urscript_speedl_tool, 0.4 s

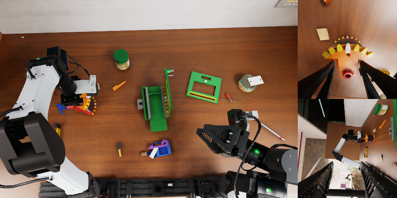R 144 487 96, -91 -3 42, -1 100 6, 61. L -289 688 271, -1 100 -1, 22 -1 -97, 56. Camera 785, -1 93 36, 100 1 0

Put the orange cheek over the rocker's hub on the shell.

speedl(in_tool([0.000, 0.000, 0.000, 0.00, 0.00, 0.00]), a=5) # right
rq_move(92) # right
speedl(in_tool([-0.013, -0.008, -0.097, 0.28, 0.01, -0.23]), a=5) # left
rq_move(106) # left
